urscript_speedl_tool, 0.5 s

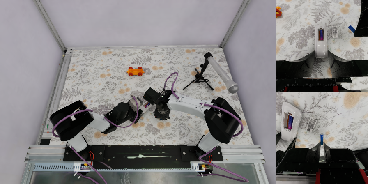R 106 910 364, 11 96 27, 96 -3 -27, 10. L -20 935 414, 68 44 58, 65 -1 -76, 46. Camera 954, -2 86 50, 100 3 0

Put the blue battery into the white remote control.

speedl(in_tool([0.052, -0.117, -0.007, -0.03, -0.29, 0.52]), a=5) # right
rq_move(255) # right
speedl(in_tool([0.000, 0.000, 0.000, 0.01, 0.00, 0.00]), a=5) # left
rq_move(252) # left
